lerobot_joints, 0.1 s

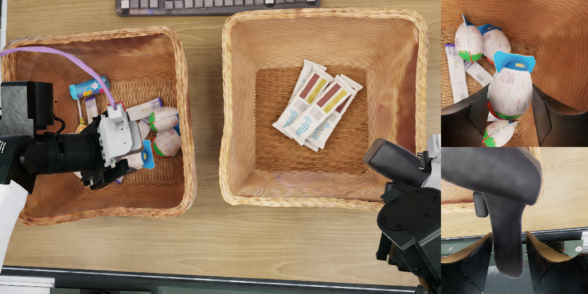R joints 35 72 81 -79 15 37, 205 -192 236, 40 -3 -92, -7 -100 0, 40. L joints 1 91 68 -60 41 70, 291 226 122, 8 -66 -75, -95 -29 15, 46. Camera 286 -11 855, 3 11 -99, 2 -99 -11
{"right_j1.pos": 35.0, "right_j2.pos": 71.8, "right_j3.pos": 81.2, "right_j4.pos": -78.8, "right_j5.pos": 15.0, "right_j6.pos": 37.3, "right_grip.pos": 48, "left_j1.pos": 0.7, "left_j2.pos": 91.5, "left_j3.pos": 68.1, "left_j4.pos": -60.4, "left_j5.pos": 41.3, "left_j6.pos": 69.6, "left_grip.pos": 56}

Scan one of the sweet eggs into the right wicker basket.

{"right_j1.pos": 35.0, "right_j2.pos": 71.8, "right_j3.pos": 81.2, "right_j4.pos": -78.8, "right_j5.pos": 15.0, "right_j6.pos": 37.3, "right_grip.pos": 0, "left_j1.pos": -6.4, "left_j2.pos": 81.9, "left_j3.pos": 74.1, "left_j4.pos": -57.2, "left_j5.pos": 39.4, "left_j6.pos": 47.3, "left_grip.pos": 48}
